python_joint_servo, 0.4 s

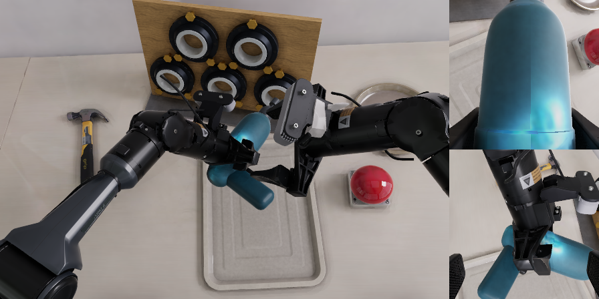R joints 22 83 -85 36 62 -54, 263 -19 350, 21 73 -64, 97 -25 4, 99. L joints -31 98 -75 -27 50 7, 318 34 199, 21 -48 -85, -44 -82 36, 65. Camera -1 0 877, 43 8 -90, 1 -100 -8
right.servo_j([0.387, 1.448, -1.476, 0.635, 1.088, -0.938])
right.gripper.move(0.099)
left.servo_j([-0.537, 1.704, -1.308, -0.473, 0.874, 0.120])
left.gripper.move(0.065)

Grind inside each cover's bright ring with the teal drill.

right.servo_j([0.297, 1.404, -1.527, 0.655, 1.092, -0.849])
right.gripper.move(0.100)
left.servo_j([-0.588, 1.682, -1.085, -0.657, 0.692, 0.497])
left.gripper.move(0.024)
